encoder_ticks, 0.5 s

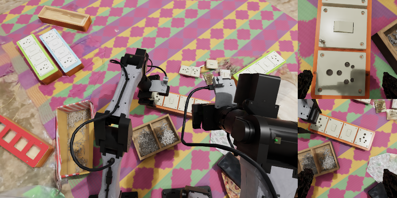R joints -14 78 98 -85 -6 -12, 275 -194 296, 44 1 -90, 0 -100 -1, 94. L joints -16 140 129 -82 30 91, 422 -53 78, -19 -46 -87, -95 30 5, 94. Camera 145 -1 764, 36 -3 -93, -7 -100 0
1890,2930,3163,1084,1974,1906,94,1867,3641,3520,1111,2388,3089,94

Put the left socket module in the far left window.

1890,2930,3163,1084,1974,1906,94,1871,3641,3508,1139,2388,3100,94
